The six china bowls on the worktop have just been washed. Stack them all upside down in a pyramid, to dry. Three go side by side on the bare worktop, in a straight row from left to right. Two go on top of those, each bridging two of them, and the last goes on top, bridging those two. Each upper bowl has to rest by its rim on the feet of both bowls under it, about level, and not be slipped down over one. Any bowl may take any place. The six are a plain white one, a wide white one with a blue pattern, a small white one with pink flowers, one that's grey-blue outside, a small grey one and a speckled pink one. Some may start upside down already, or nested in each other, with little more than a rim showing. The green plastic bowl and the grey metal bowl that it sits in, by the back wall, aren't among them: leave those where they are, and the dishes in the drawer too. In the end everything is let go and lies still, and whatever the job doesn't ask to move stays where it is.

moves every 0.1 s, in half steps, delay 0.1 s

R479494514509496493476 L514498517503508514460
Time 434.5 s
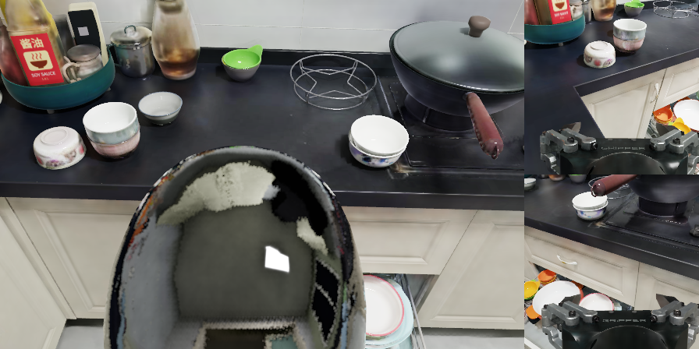C543 R642634346459559570587503548104e627622223 L361632350542559569587497450104e375619228

R458490526519490486476 L530498535506518525460
R420482544532482477482e484512479 L558494563510532543460e481464534
R397476558541476470495e484516479 L570492582512540559460e475460549
R383480562543474468500 L583496586510546563461
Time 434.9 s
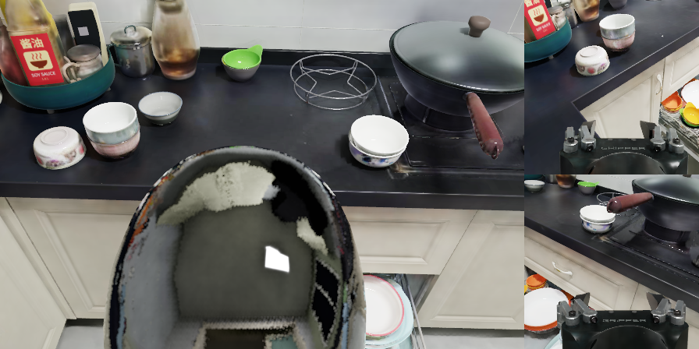C543 R633631354461551577582482554080e625626222 L367631360537565567576521438058e372617233

R384476564545474469500 L585492588512546561474
R383476562545474467500 L581490587514544563488
R383476562543474468500 L583490588514546563500
R381476562543474468500 L583490588514546561500e474524623
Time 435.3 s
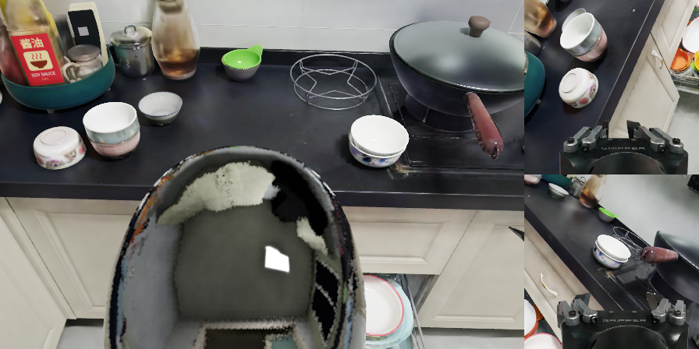C543 R611625368457534584564446555080e625632223 L382630378524574563535554423026e365615251

R383476562543474468500 L585490586514546561500e482524628
R381476560539474470500 L587484586514546561500
R383476562538476474500 L585488584514546561500
R385476561532480477500 L583490586512546561500
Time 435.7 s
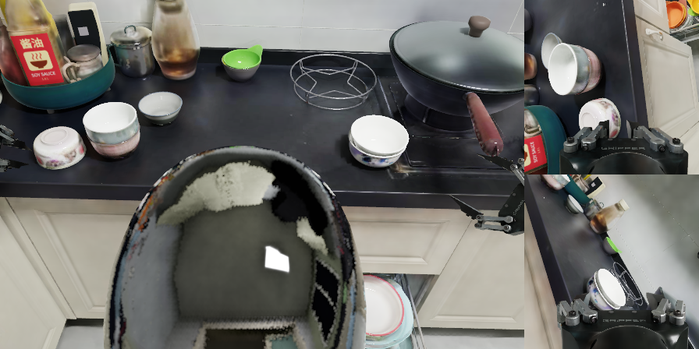C543 R589619382448518584539418542080e631632232 L397628397510576565481565427025e362618277

R385480559526484479500 L581490585512544561500
R385476559524484482500 L583492586512544561500
R387478559521486484500 L581496585510544561500e529468596
R390476563521488486500 L581498585502544560500e540456599
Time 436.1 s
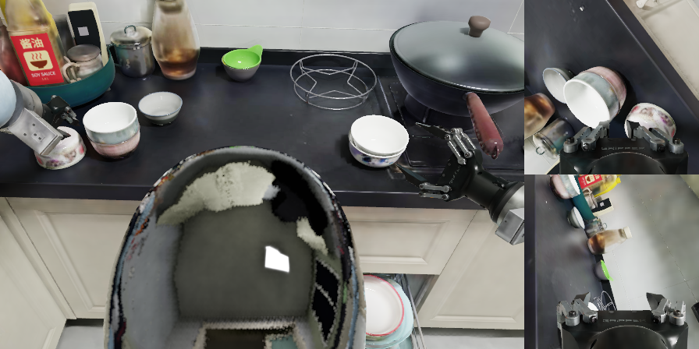C543 R566613396441509580522406527080e638625251 L413626415497571571432551447025e367616301

R389478561521486486500 L573496585498542562500
R396482564521488484500 L568496584494540559500
R400480566521490484500 L566502580487536555500
R402480562519490486500 L542500560492524541500e552438557
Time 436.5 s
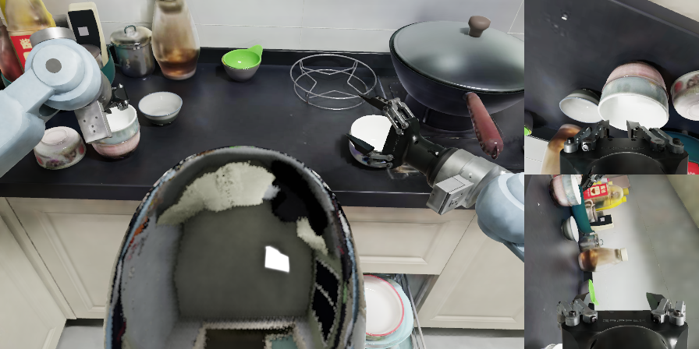C543 R543607409435503576509401512080e641615275 L429626433489569571404512473025e377608321

R407480561517490486500 L526500538494514525500e533438525
R436488546513494489500 L500494516497504514500
R463490532509496493500 L501496506
R486494517 L496500502
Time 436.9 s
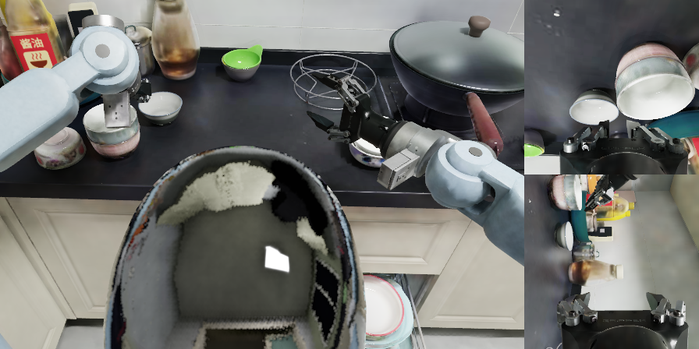C543 R526604419430501572500400502080e638607295 L434626439484570570402495482025e384599328

R497496506 Le497482490
Le497482490
L496496500
hold
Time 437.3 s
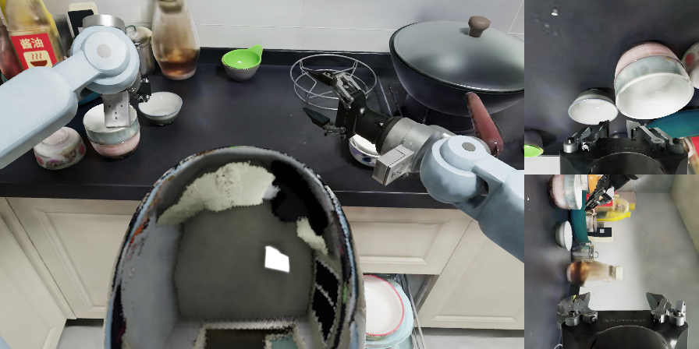C543 R525603421430501571499400501080e638606297 L434626440483569570402494482025e383597327

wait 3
L504518496502502498500
L505534491
L503546492e490494485
L504544496e495484486
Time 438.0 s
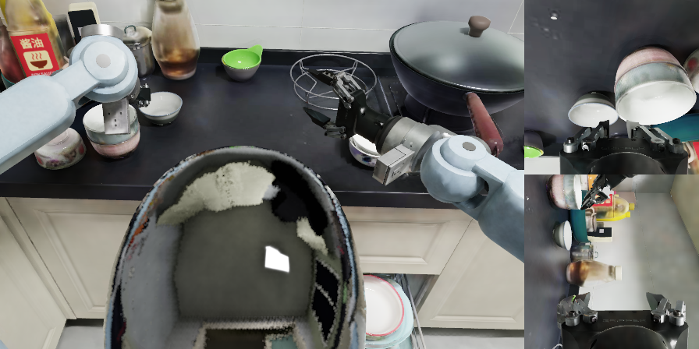C543 R525603421430501571499400500080e638606297 L434629439485569571402496483025e382598326

L496526498
L498518498
L500508498
L500506498e500490496
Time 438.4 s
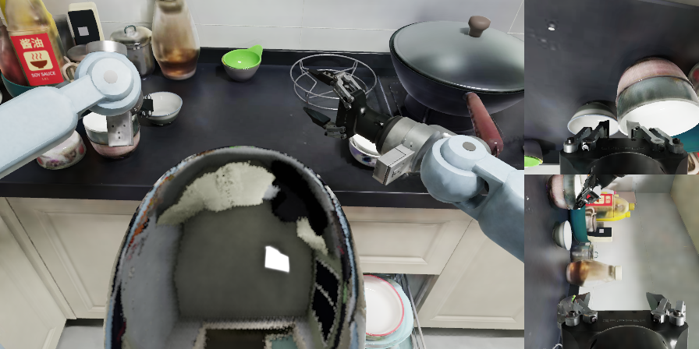C543 R525603421430501571499400500080e638606297 L434634439485569571402496483025e381597325

L500504500500500500476e501484494
L500502500502500502476
L502502500502500502486
hold
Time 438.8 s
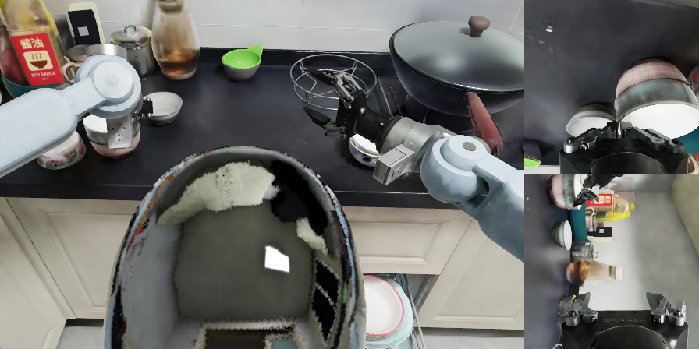C543 R525603421430501571499400500080e638606297 L434635439484569571402495483006e381595324

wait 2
L502496500
L502488500
L502478500e505472493
L498468500e507466491
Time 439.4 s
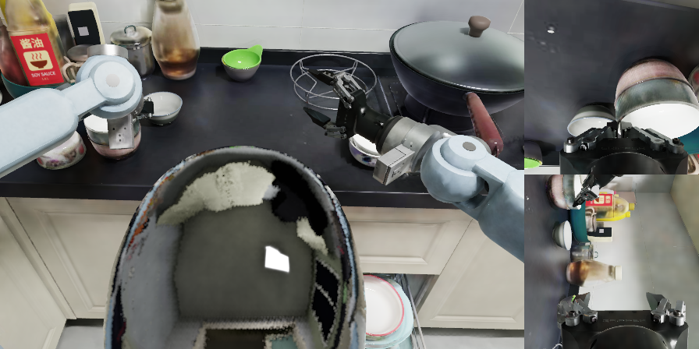C543 R525603421430501571499400500080e638606297 L434635438485569571402495483006e382594324

L496470502
L498480502
L500490502
L498492502e504488498
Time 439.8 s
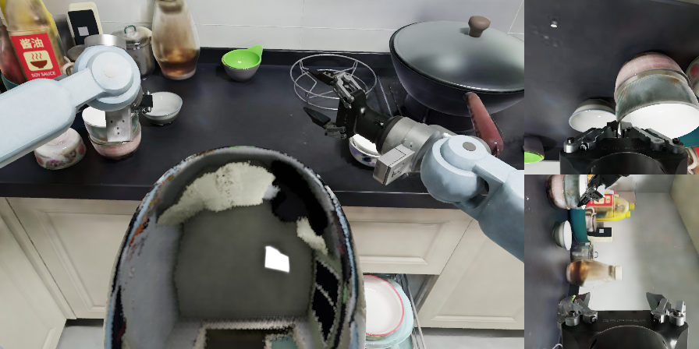C543 R525603421430501571499400500080e638606297 L434631438485569571402495483006e382590323

L496494500e502488496
L498492502
L500492502
L500494502
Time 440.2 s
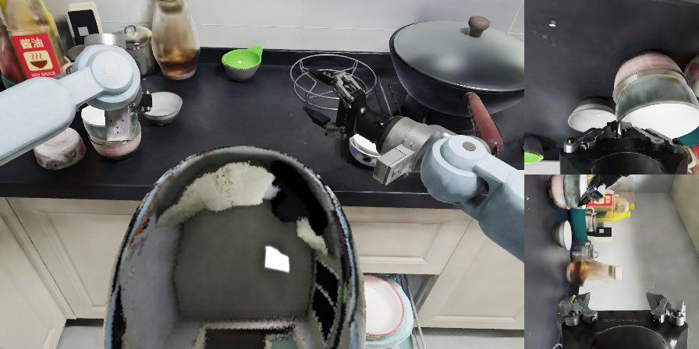C543 R525603421430501571499400500080e638606297 L434631438484569571402495483006e383589322

L500494502
L500494502
L500494502
hold
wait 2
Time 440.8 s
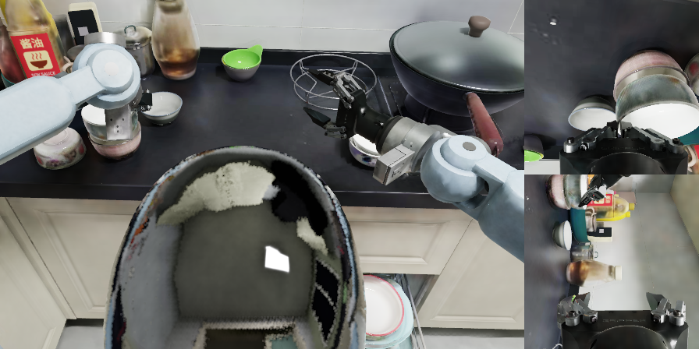C543 R525603421430501571499400500080e637606298 L434630439484568571402495483006e383589322

hold
R481514512 L502476500500500498496
R462528524 L504454500
R432554541 L542440498504502478496
R417566554 L582446494506504457496e497488488
R426562545 L600454492507506447496e491500487
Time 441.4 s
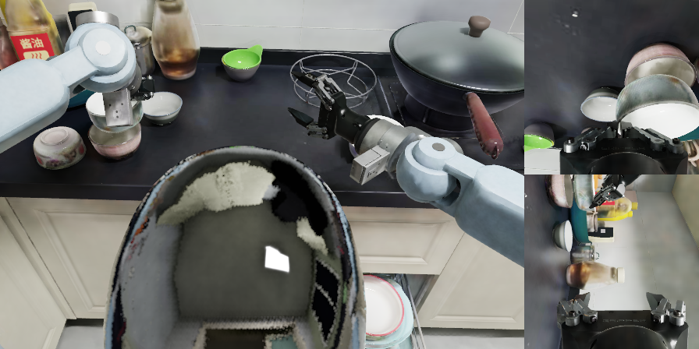C543 R515609427430500571500400499080e634605307 L441622438493569572402507484006e383587322

R449546535 L600458490509506443496
R478524520 L591468489507508443496
R492512505 L583476490507508443496
L568480493506506441496
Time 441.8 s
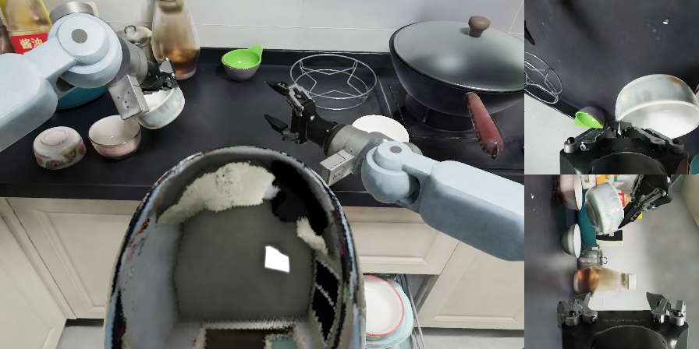C543 R506616433430501571499400500080e628605319 L461613437525561575413548490006e380590319

L559486490505508443496
L553490491505508443496
L554488493507508443496
L554490493505506443496
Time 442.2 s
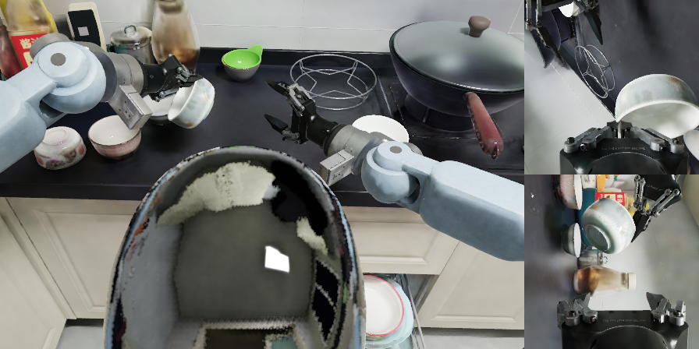C543 R506616433430501571499400500080e628605319 L474608436551540576441581498006e375599316

L553492491504506441496
L553492491505508445496
L547496491503508449496
L535496493502506464496
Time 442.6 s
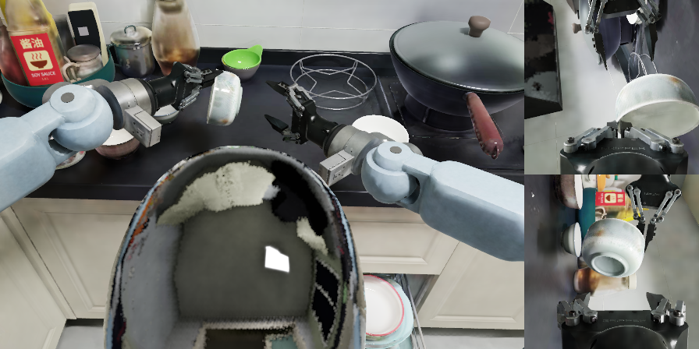C543 R507616433430501571499400500080e628605319 L485604435566511574479598504006e373608315

L524504494502504476496
L512500497501502488496
L506504497
hold
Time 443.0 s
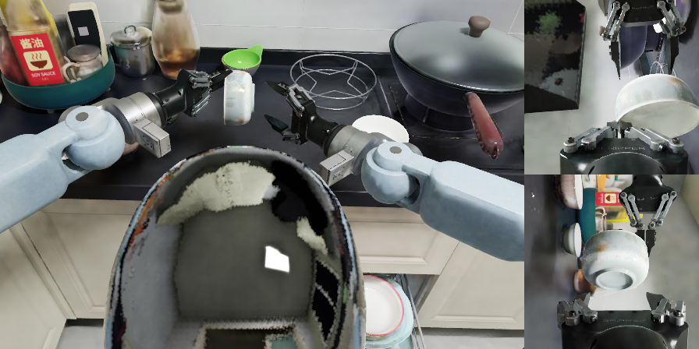C543 R507617433430501571499400500080e627606319 L489603434568500573493600506006e373612316

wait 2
R490504503500498504500
R481508508499494506500
R473510507498494504500
R477502508
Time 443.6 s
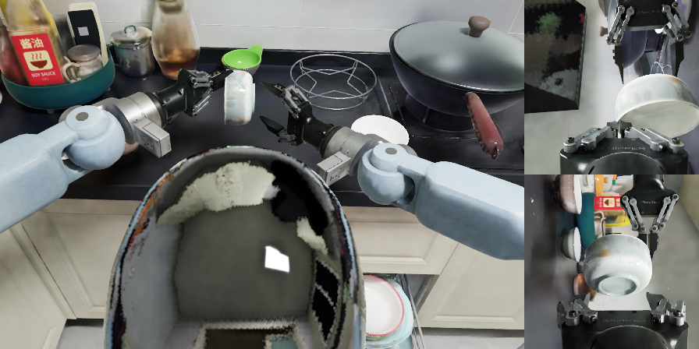C543 R504618433428499570502400500080e626606321 L489603434568500573494600506006e373612316

R480500504
R486498503
R494498503
hold
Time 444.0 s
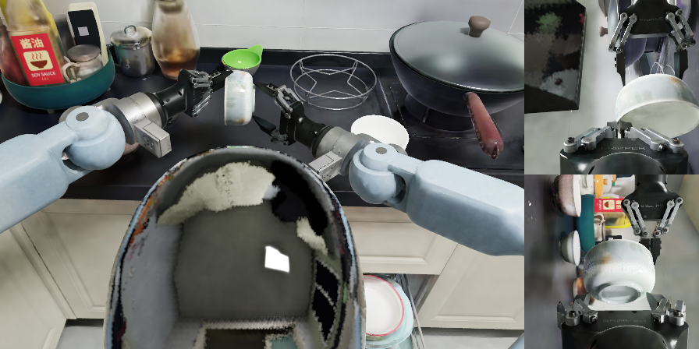C543 R500618434428499569502400500080e625606323 L489603434568500573494600506006e373612316

R500498502500500502460
R498498502500500502460
R496500500498500500460
R496500500498500500460
